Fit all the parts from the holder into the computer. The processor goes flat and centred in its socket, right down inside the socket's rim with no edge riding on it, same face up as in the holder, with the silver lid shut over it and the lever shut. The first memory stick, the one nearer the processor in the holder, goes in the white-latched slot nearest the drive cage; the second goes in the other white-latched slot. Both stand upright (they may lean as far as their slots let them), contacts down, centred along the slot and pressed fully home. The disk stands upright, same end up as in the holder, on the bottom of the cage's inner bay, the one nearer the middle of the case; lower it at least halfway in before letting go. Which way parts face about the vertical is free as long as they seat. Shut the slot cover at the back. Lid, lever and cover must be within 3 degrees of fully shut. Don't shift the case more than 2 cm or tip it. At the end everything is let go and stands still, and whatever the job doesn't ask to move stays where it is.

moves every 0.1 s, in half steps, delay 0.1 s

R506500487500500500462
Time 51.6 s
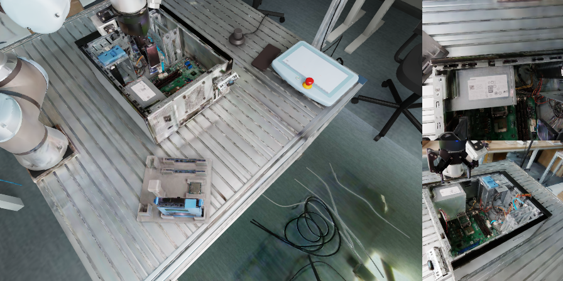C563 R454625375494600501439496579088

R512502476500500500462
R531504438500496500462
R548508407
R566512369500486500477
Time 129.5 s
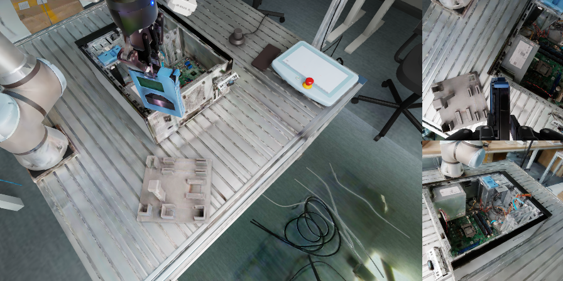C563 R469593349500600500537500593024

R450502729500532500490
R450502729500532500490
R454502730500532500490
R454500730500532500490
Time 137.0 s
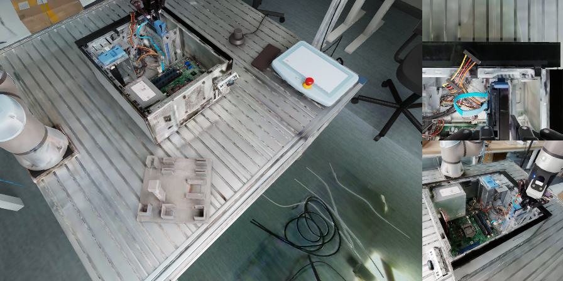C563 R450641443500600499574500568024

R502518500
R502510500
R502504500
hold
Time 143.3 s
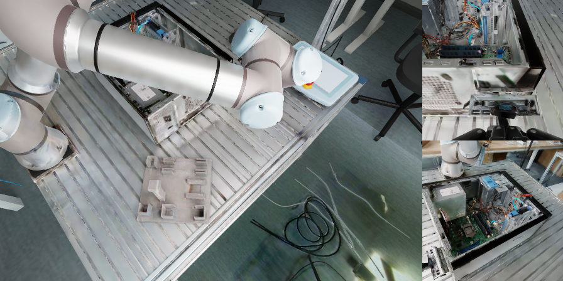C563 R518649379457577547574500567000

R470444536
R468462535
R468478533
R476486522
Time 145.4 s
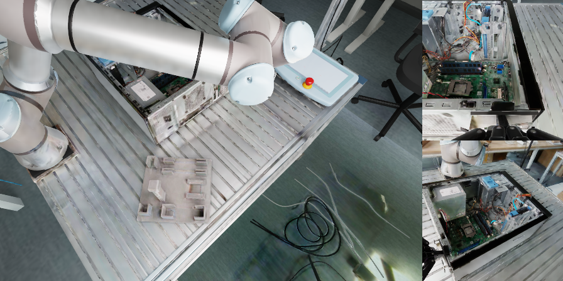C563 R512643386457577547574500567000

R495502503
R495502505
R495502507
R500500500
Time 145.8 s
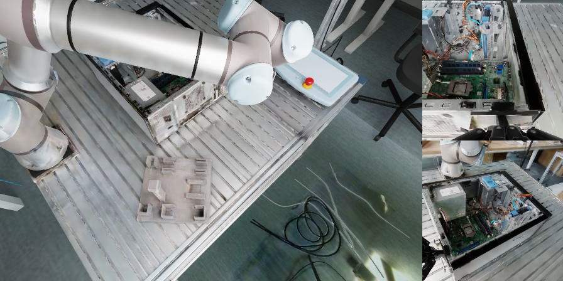C563 R512643386457577547574500567000

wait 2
R503500496
R503502496
R503502496
R502504498
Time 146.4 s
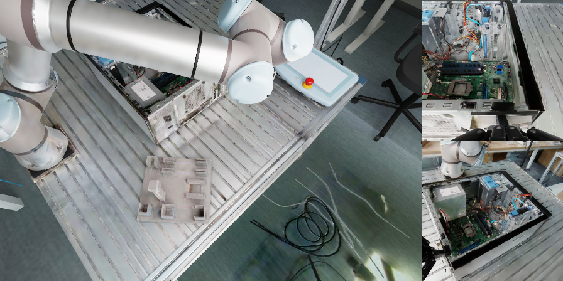C563 R512643386457577547574500567000

R502506498
R502506498
R508502489
R515496480
R528480466496500497500
R540466454493500495500
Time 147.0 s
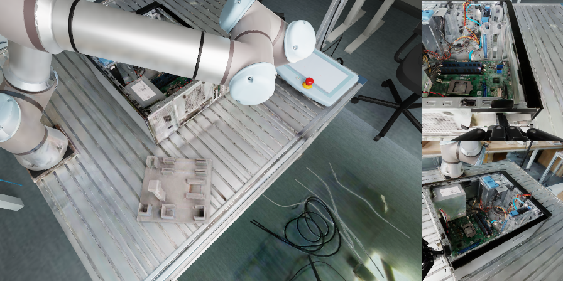C563 R514642384457577547574500567000

R535438459481500483540
R528414466468500470540
R516406478461500465540
R510398489458500461540
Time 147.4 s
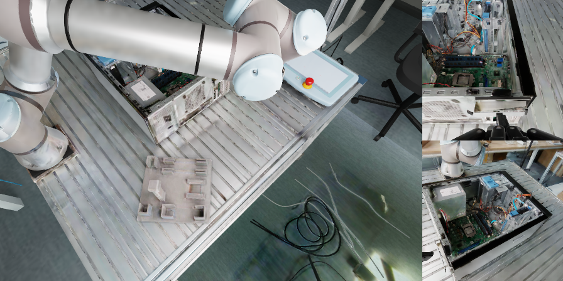C563 R517635380463584540574500567015

R503418496465500468525
R500434500472500473510
R498456500483500483500
R498474500490500488500
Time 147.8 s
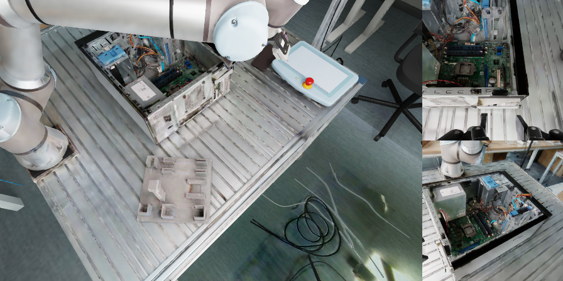C563 R518626379474593528574500567040

R498486500495500495500
R498492500
R498496500
R500496502
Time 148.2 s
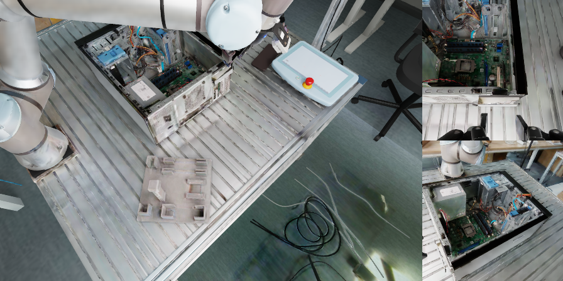C563 R518624379476594526574500567040

hold
hold
hold
hold
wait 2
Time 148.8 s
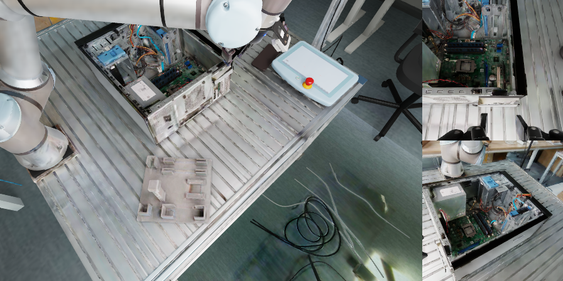C563 R518624380476594525574500567040

hold
hold
hold
hold
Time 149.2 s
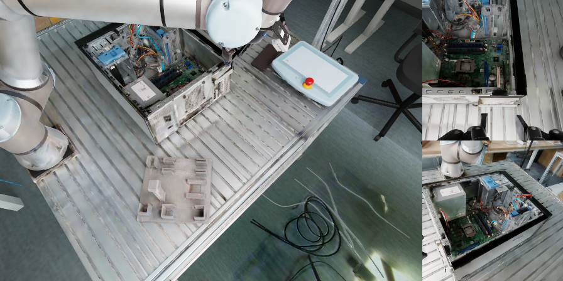C563 R518624380476594525574500567040

hold
hold
hold
hold
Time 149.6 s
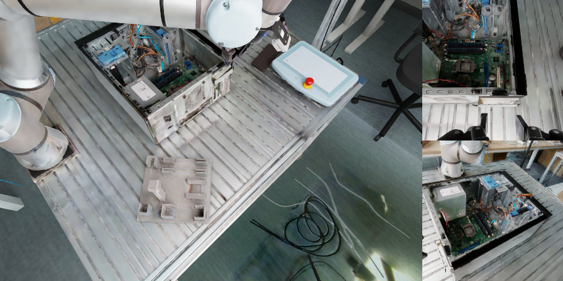C563 R518624380476594525574500567040

hold
hold
hold
hold
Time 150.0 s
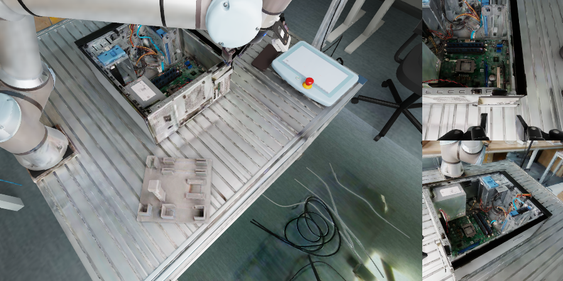C563 R518624380476594525574500567040

done
